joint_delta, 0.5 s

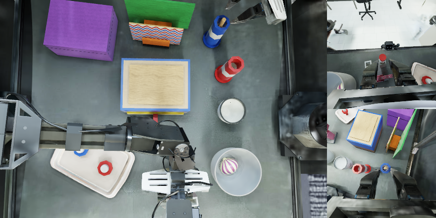R joints -63 2 19 38 67 -94, 279 -189 167, -17 55 -82, 96 28 -1, 29. L joints -3 38 -18 -52 75 101, -199 -44 112, -77 2 -64, 1 100 2, 33. Camera -5 -1 700, 8 -3 -100, 0 -100 3

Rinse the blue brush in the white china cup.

R500500500500500500501 L516473464511543469501
